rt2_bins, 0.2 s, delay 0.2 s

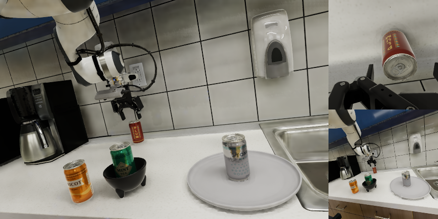R 751 199 117, 21 -2 -98, 13 99 1, 88. Camera -40 -265 293, 92 35 -17, 32 -93 -19

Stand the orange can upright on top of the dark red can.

0 105 127 129 126 122 121 0
